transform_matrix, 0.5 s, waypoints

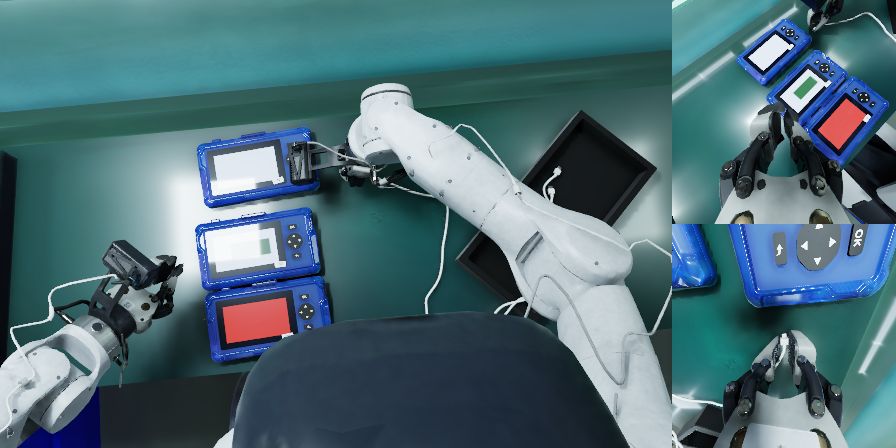R 461 -31 11, 1 25 -97, 100 -1 0, 10. L 295 257 136, 62 -54 -57, -66 -75 -1, 0. Camera 190 13 1036, 17 -2 -99, -10 -100 0
right matrix: 0.011 1.000 0.006 0.461 0.969 -0.012 0.248 -0.031 0.248 0.003 -0.969 0.011; gripper: 0.010
left matrix: 0.427 -0.662 0.615 0.295 -0.384 -0.749 -0.540 0.257 0.819 -0.005 -0.574 0.136; gripper: 0.000

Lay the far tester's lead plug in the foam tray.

right matrix: 0.013 1.000 0.005 0.458 0.971 -0.014 0.238 -0.035 0.238 0.001 -0.971 0.024; gripper: 0.000
left matrix: 0.427 -0.662 0.616 0.295 -0.385 -0.749 -0.539 0.258 0.818 -0.007 -0.575 0.136
